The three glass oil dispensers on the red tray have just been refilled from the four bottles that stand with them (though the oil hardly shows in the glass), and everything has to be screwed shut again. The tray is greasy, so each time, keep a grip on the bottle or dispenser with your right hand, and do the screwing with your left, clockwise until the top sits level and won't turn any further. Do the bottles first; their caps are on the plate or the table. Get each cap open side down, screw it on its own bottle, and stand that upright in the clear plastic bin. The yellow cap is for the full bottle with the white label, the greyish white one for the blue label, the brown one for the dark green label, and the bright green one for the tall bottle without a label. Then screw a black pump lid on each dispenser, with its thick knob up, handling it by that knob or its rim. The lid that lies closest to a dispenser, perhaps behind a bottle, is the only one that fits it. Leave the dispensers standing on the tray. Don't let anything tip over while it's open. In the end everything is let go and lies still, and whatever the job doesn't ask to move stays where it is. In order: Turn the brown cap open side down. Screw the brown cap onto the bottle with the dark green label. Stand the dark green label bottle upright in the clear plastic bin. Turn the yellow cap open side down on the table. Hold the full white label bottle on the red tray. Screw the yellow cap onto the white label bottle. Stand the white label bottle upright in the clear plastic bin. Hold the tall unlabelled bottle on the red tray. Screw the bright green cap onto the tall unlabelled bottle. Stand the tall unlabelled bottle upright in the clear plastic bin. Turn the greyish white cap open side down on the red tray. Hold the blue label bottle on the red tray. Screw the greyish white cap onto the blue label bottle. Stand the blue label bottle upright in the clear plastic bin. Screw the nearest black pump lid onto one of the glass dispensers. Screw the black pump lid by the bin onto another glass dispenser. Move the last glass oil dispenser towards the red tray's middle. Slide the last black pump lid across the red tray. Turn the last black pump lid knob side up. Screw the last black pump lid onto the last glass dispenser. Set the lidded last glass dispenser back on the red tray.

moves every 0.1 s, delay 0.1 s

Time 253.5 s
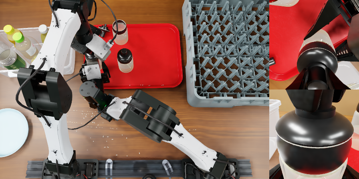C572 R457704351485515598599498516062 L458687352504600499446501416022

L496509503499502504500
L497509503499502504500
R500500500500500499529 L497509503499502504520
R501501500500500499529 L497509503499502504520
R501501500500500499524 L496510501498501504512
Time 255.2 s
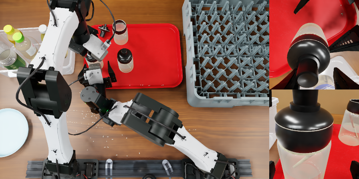C572 R460699343486515598599496515090 L451687351500600496455496411042

R502424477501498505500 L438447469511455499500
R503419483501497504500 L436447462512452499500
R500429488500489501500 L440455455511450499500
R495442490498481498500 L444463451511449499500
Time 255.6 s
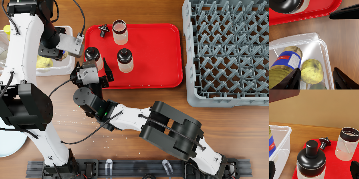C572 R460677337484514598599498517090 L430676341499600502493502400042

R495467496497469496500 L449468445512447499500
R496485502497460496500 L453470440512446500500
R509500517498457497500 L460474434513443500500
R514504522499455499500 L465478432514442500500
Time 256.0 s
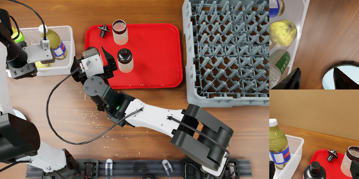C572 R463663339460516590591498541090 L411669323496600509545510411042

R516505522500454499500 L472485427514439500500
R516503517501452500500 L478490426515438500500
R517500515502451500500 L487498425515438500500
R519500515503450500500 L493503426516439501500
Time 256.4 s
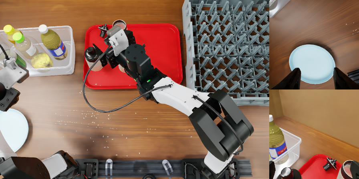C572 R475665354432517572572498569090 L399668297487598515588518456042

R521505524503454500500 L498505437515446502500
R525513531503458499500 L501506447514454503500
R524532530500465499500 L501503466510468502500
R521544527499471500500 L501501479507479502500
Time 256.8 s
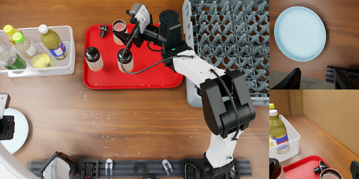C572 R488666370412516545545497589090 L397671275476596516597523510042

R511555516497477500500 L501497492506488502500
R505559509497482500500 L502496497505493502500
R500547503498487500500 L502494499505495502500
R500533502499491501500 L502494500504496502500
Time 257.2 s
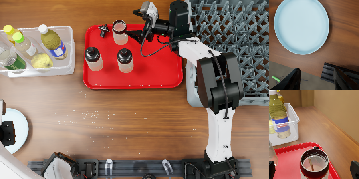C572 R493684378405519527527501596090 L397672271474595515595523522042

R500517501500494501500 L503494500504497502500
R501509501500496501500 L503494501504497502500
R501505501500497501500 L502495501503498501500
R501506501499497501500 L502498501
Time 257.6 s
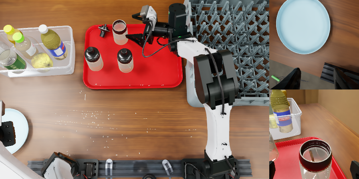C572 R493687378405518524525501597090 L397671271472595516594524525042

R501507501 L501499501
R501507501 L501499501
R501508500
R501506499
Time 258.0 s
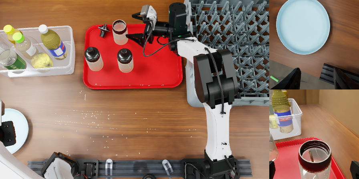C572 R493687379404518523523501597090 L397671271472594517594524526042

R500502499
hold
hold
hold
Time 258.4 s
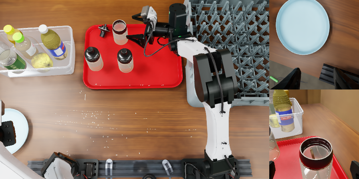C572 R493688378404518521522501598090 L397671271472594517594523526042

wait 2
R499504502
R498506503499502500500
R494514505
R489520506498502499500
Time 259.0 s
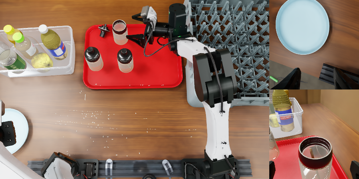C572 R493689379404517521522501598090 L397671271472595517594523526042

R482528507498502499500
R478531507
R473529504
R472526502499501500500
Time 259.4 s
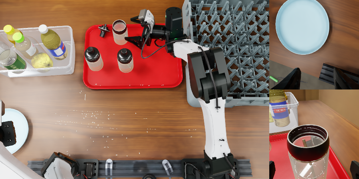C572 R490698381404518522523501597090 L397671271472595517594523526042

R478517502
R483511502
R488505502500502500500
R489503502
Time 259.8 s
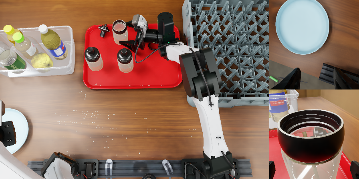C572 R484705382404518521522501598090 L397671271472595517594523526042

R491502501
R492501500
R493501500
R493500500
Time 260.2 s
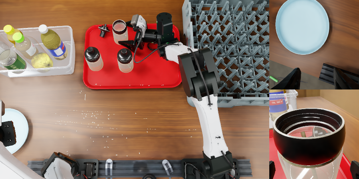C572 R484705382404518522522501597090 L397671271472595517594523526042

R493500499
R493500499
R494501499
R496501499
hold
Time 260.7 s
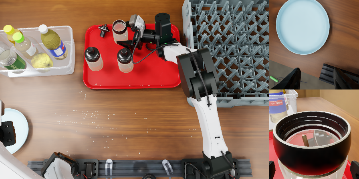C572 R482705382404518522523501597090 L397671271472594517594523526042

hold
hold
hold
hold
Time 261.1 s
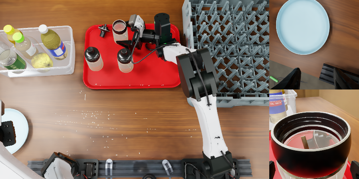C572 R482705382404518523524501597090 L397671271472594517594523526042

R501501500500499500460
R501501500500499500460
R500501499500499500460
R501501500500499500460
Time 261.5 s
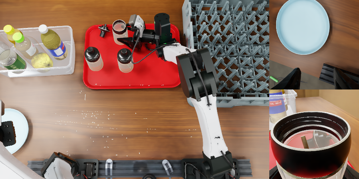C572 R482705382404518523524501597062 L397671271472594517594523526042

R501501500500499500460
R500501500500499500460
R501499500
R501497500
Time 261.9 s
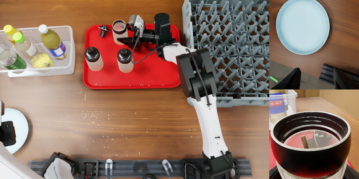C572 R482705382404518523523501597062 L397671271472594517594523526042

R500486500501500500490
R500476500
R501456500502500501490
R501436499503500501490
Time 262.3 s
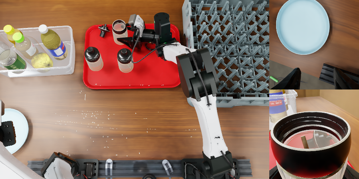C572 R482705382404519522523502597062 L397671271472594517594523526042

R500414498505500502490
R499392498509500503490
R498374498512501505490
R497366496514500505490
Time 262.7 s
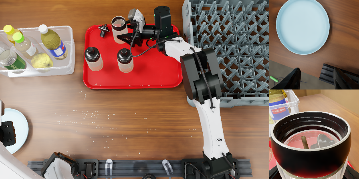C572 R482695381405524520523510597062 L397671271472594517594523526042

R496366494514501505490
R496369491513501505490
R497383483511502504490
R498397476508504503490
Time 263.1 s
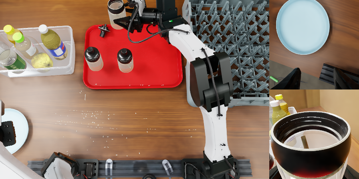C572 R482669381405523522524508597062 L397671271472594517594523526042

R499417463507506503490
R500432453506508502490
R500451440505510502490
R498464435505511502490
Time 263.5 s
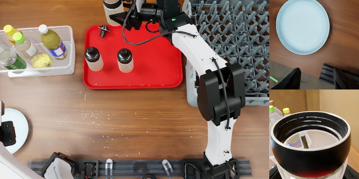C572 R480653368407524528530506595062 L397671271472594517594523526042

R494482436504511502490
R490494440504511501490
R485510448503511501490
R482521454503512501490
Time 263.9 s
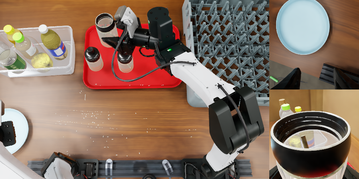C572 R475656350409524533535505593062 L397671271472594517594523526042

R480527458503512501490
R481528460503512502490
R480526462504512503490
R479531465503512502490
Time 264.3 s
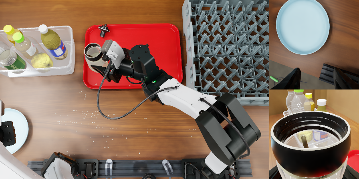C572 R465670333411524538540502592062 L397671271472594517594523526042

R478543464501512500490
R478550463500511499490
R480546465500508500490
R482540468500506502490
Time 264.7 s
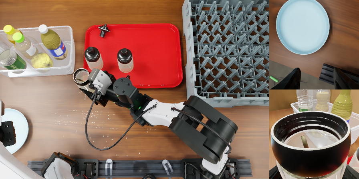C572 R454686317412523542543499590062 L397671271472594517594523526042

R489533478501505502490
R495531484500503502490
R501527494500504502490
R504524499500504503490
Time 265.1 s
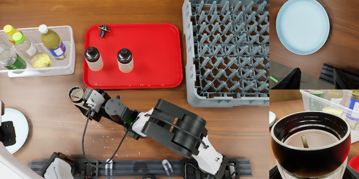C572 R447702308412523542543499590062 L397671271472594517594523526042

R505516501501504503490
R504509501501503503490
R504508500
R503508500500502500490
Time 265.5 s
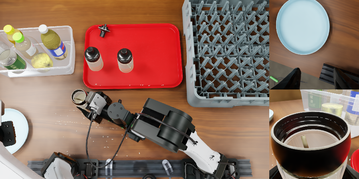C572 R448706309412518543544499590062 L397671271472594517594523526042

R503508500
R503508500
R504508500499502498490
R504508500499502498490
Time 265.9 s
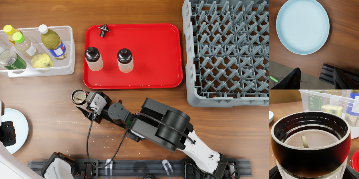C572 R447706309411516543544499590062 L397671271472594517594523526042

R504508500499502498490
R504508500499502498490
R504508500499502497490
R504508500499501497490
R504507500
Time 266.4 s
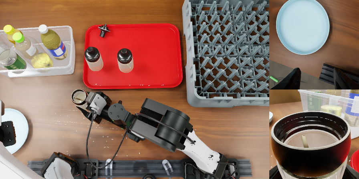C572 R447706309412516544545499589062 L397671271472594517594523526042

R504507499
R504507499
R504506500
R504505499
R503505499
R503505499
R503505499
R503505500
R503505499
R503505499
R503505499
R503505499
R503505499
R503505499499501499529 L501500503501496500540
R503505499500501499529 L502500505501492500540
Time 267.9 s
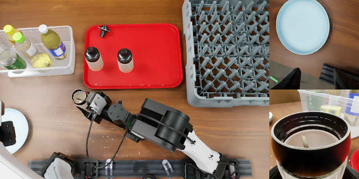C572 R448706309412517545545500589064 L397671271472594517594523526052

R503504499500500499524 L506500518502491499525
R493478502503499506500 L511500530503492499507
R498472499503499507500 L518501549504498498500
R504471496503499507500 L522501561504502498500
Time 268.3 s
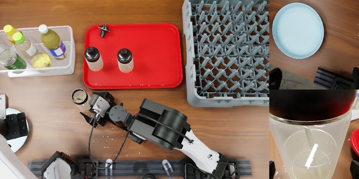C572 R451714308414525545546499589090 L401671278473594518594522527088

R520466490502500505500 L527501571504505498500
R532460487502501505500 L530501574504506499500
R544450487502504506500 L532502576504507499500
R552447489501506505500 L533502576504507499500
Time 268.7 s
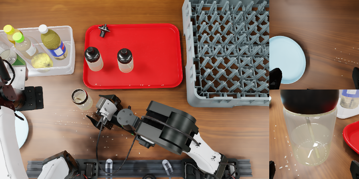C572 R460710303415526545547499588090 L411671302478594526597519514088

R557448491500508504500 L534503576504508499500
R559450493499509503500 L536503575503509499500
R557456497499510502500 L538504574504510498500
R553459498499510503500 L540505574504511498500
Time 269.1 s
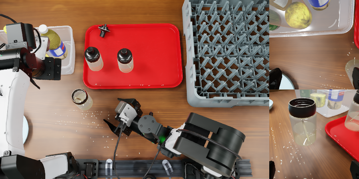C572 R480698297419530550552499585090 L423671328483593533598518501088

R547462499499509504500 L542507574504511498500
R544465499499508504500 L545508574505512497500
R540466499500507504500 L547509574505513497500
R538467497501506503500 L547509572505513497500
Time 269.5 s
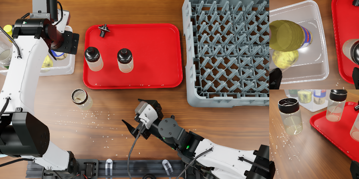C572 R497690295426536556560499580090 L435671353488591540598518490088

R539470496500505502500 L547519564503512497500
R540473496499505501500 L545529554501512498500
R534474497500504501500 L543549538499510498500
R526473498500503502500 L541563528498509498500
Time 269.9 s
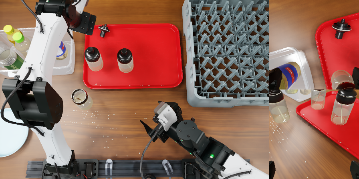C572 R514689293435545561567498574090 L448676374494589546597517480088

R514471500502502504500 L538568518497508499500
R506474501502501504500 L536575509496507499500
R500476501503499505500 L530567503496506500500
R497476502504498505500 L525555499495505500500
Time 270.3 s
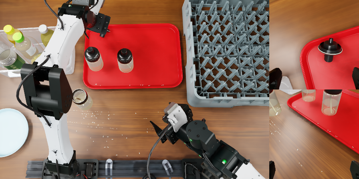C572 R521688293439549562571499570090 L458690384499586551595517475088

R495475501504498506500 L517537496495503500500
R494476501504497506500 L511527494496502500500
R495476501504498506500 L509524493496502500500
R495476501504498506500 L508524492495502500500
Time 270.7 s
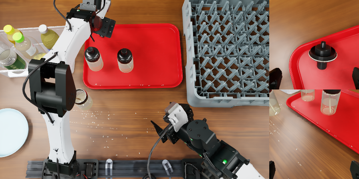C572 R521688293439549563571499570090 L461696385500586552595517473088

R495480500503498504500 L508523491495502500500
R497489500502499502500 L508522492495502500500
R499496500 L508520493496502500500
L506514495497501499500
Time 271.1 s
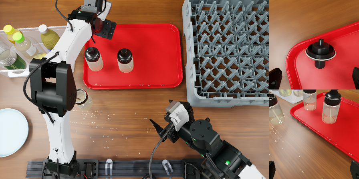C572 R520682293436544563570499571090 L462700384500587549594516471088

L503508497
L501502500
hold
hold
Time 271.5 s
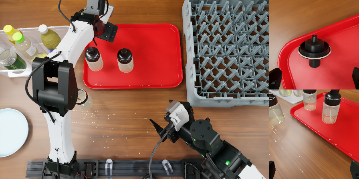C572 R520682293436544563570499571090 L463702383501588548594515470088

hold
L500501502
L501503504500500500500
L501510509
L502514514500501500500
L502516520
L502513524503501500500
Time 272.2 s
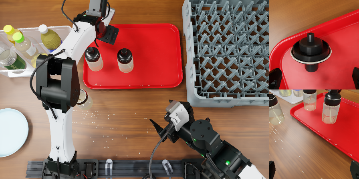C572 R520682293436544563570499571090 L463709384501589545594515469088

L501506524504501499500
L500502522505501500500
L499495518505501500500
L499493514504501500500
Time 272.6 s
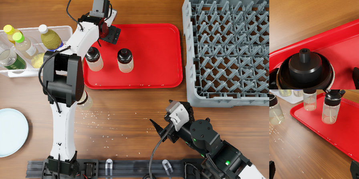C572 R520682293436544563570499571090 L464716388501589545594514469088

L498492511503500500500
L498493509
L498492508
L498492507
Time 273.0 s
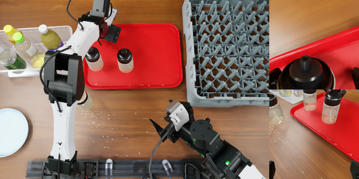C572 R520682293436544563570499571090 L465716390502589546594514469088

L498492508
L498493508
L499493506
L499494504
L499495502
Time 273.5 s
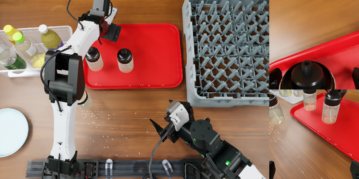C572 R520682293436544563570499571090 L465715391502588547594514469088

L498497501
L498498500
L498498500
L499498500
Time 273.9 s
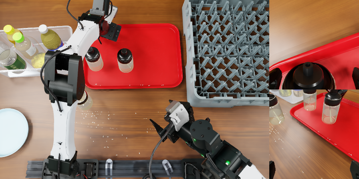C572 R520682293436544563570499571090 L465715391502588548594515469088

L499498500
L499498500
L499498500
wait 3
L499498500
L499498501500500500460
L499498500500500500460
L499498501501500500460
L499499501501500500460
